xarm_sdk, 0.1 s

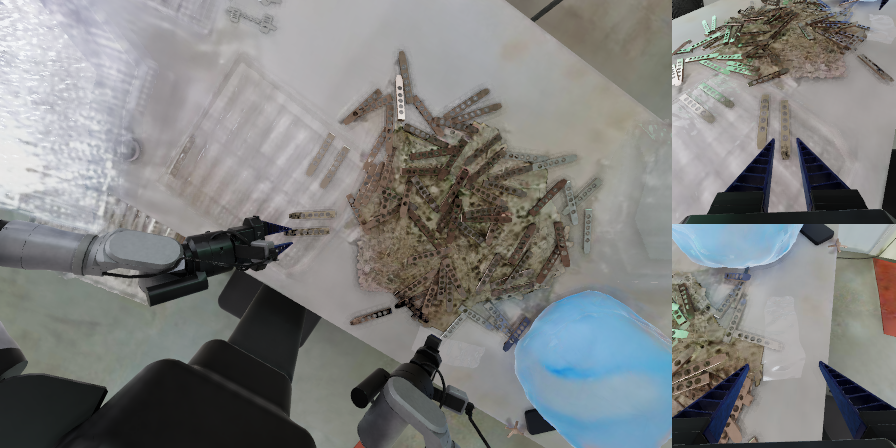R 186 -395 78, 16 -61 -78, -97 -25 0, 103. L 257 80 55, 45 -62 -64, -81 -58 -1, 34. Camera 449 70 756, -15 -10 -98, 54 -84 0
right.set_servo_cartesian([186.3, -395.3, 78.1, -180.0, -39.0, -75.6])
right.set_gripper_position(846)
left.set_servo_cartesian([256.7, 80.5, 54.8, -179.5, -50.1, -54.9])
left.set_gripper_position(278)

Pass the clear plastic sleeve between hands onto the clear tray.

right.set_servo_cartesian([184.0, -400.5, 78.1, -180.3, -40.0, -75.4])
right.set_gripper_position(850)
left.set_servo_cartesian([256.9, 80.3, 55.0, -179.5, -50.0, -55.0])
left.set_gripper_position(280)
